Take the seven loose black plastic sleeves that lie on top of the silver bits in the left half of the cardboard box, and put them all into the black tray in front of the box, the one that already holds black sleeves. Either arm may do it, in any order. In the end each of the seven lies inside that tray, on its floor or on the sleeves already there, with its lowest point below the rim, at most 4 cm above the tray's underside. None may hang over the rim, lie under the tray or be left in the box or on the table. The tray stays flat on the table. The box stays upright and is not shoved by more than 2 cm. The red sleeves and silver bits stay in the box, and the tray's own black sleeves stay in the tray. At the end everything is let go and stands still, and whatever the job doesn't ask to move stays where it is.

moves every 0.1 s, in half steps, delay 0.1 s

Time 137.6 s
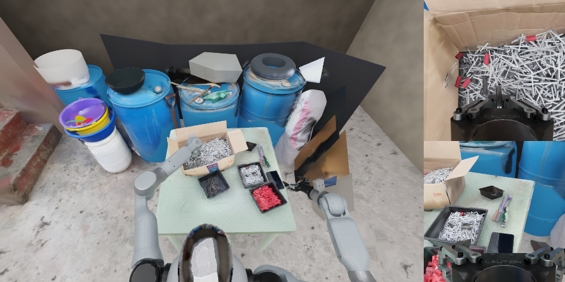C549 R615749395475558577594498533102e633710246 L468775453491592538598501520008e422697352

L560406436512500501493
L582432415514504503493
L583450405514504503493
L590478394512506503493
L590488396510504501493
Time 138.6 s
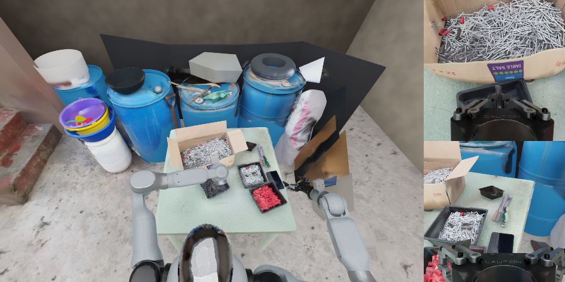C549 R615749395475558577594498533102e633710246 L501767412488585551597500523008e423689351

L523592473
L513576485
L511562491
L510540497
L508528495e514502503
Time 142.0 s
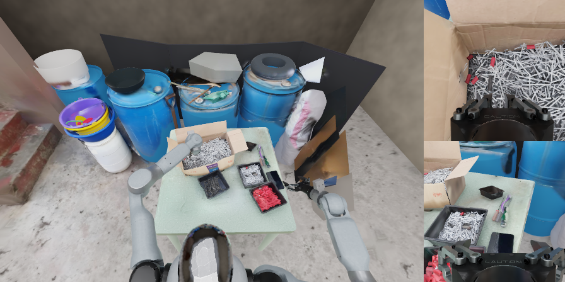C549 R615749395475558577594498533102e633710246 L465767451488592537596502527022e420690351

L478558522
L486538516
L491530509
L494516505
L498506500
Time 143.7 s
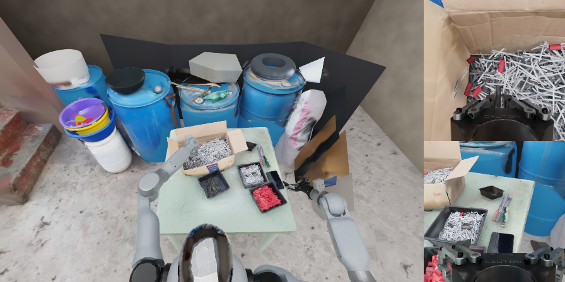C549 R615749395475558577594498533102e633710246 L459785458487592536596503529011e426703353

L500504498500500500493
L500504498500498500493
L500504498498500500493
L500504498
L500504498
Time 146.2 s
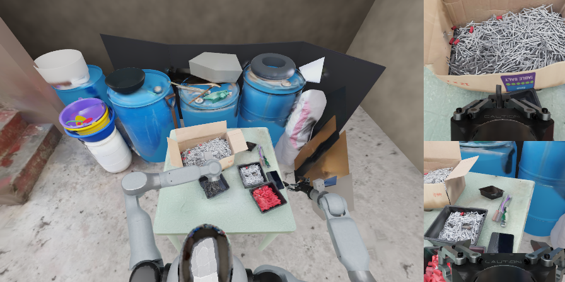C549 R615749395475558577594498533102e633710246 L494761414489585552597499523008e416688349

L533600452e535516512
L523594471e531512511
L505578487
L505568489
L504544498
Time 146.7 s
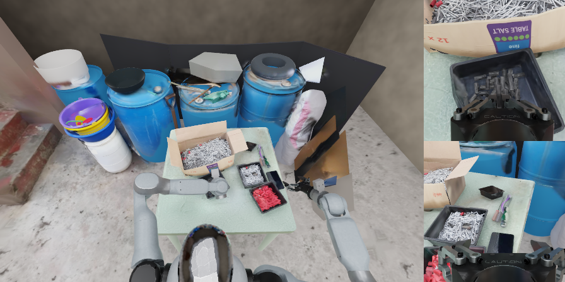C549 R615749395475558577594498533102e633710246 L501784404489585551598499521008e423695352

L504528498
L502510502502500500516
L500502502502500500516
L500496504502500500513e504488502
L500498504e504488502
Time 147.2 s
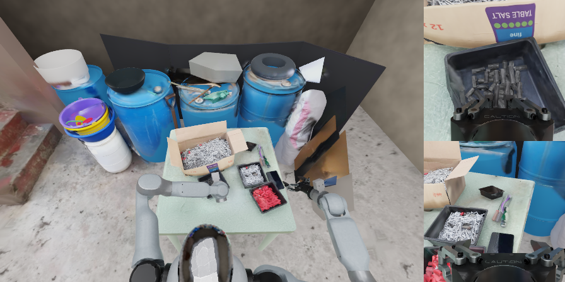C549 R615749395475558577594498533102e633710246 L501790403489585551598500521020e425698353

L500494504
L500496504
L500494504
L500494504
L500494504
L500496504
L500496504
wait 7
L502480496
L503462492
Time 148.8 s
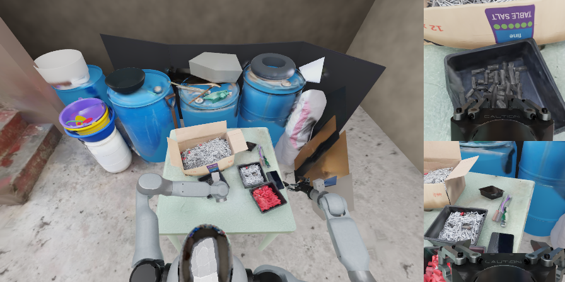C549 R615749395475558577594498533102e633710246 L501789403489585552598500521022e425696353

L506436481
L505420471
L508418463
L507428455
L505446453e499454492
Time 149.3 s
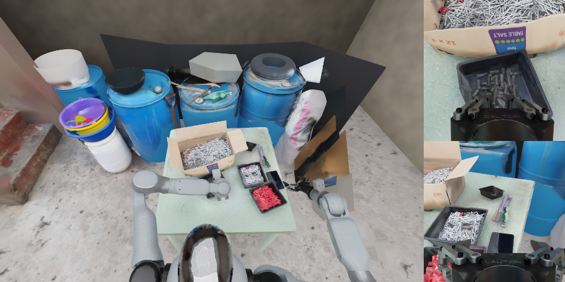C549 R615749395475558577594498533102e633710246 L502772397489585552598500522022e424687351

L506458459e501458492
L503474470
L503484474
L503490486
L503496494
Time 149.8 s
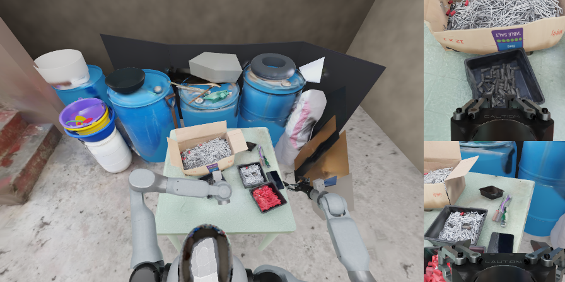C549 R615749395475558577594498533102e633710246 L503764389489585552598499522022e424680350

hold
hold
hold
hold
hold
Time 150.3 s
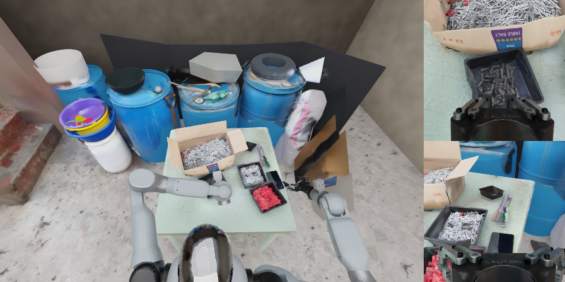C549 R615749395475558577594498533102e633710246 L503764389489585552598499521022e424680350

hold
hold
hold
hold
hold
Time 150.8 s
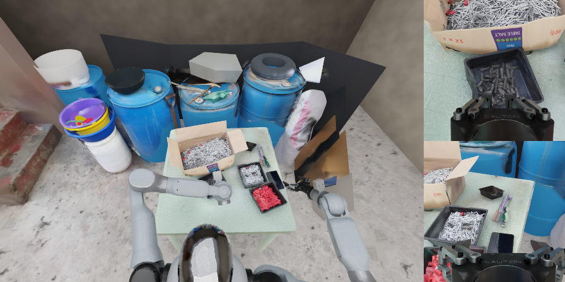C549 R615749395475558577594498533102e633710246 L503764389489585552598499521022e424680350

hold
hold
hold
hold
hold
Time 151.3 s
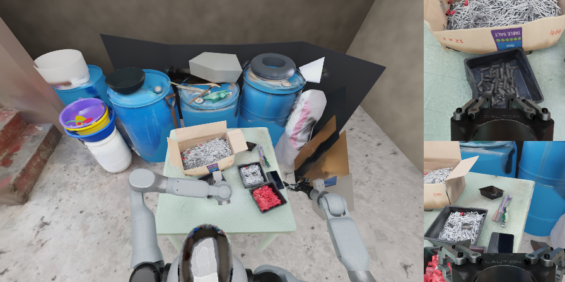C549 R615749395475558577594498533102e633710246 L503764389489585552598499521022e424680350

done
